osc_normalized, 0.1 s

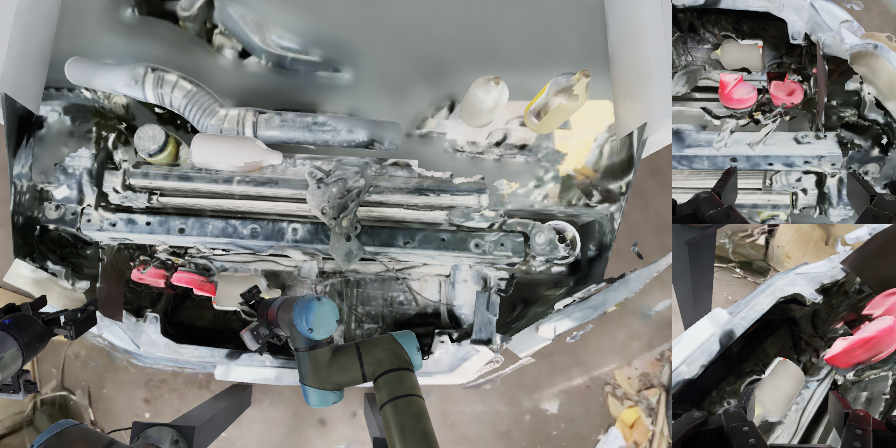R 364 77 465, 1 54 -84, 77 54 35, 63. L 367 358 709, 47 -1 -88, 1 100 0, 88. Camera 357 -122 1530, 21 2 -98, 6 -100 0

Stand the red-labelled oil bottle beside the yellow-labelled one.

[0.078, 0.001, -0.224, -0.082, 0.041, -0.121, -0.44, 0.000, 0.000, 0.000, 0.000, 0.000, 0.000, -1.00]
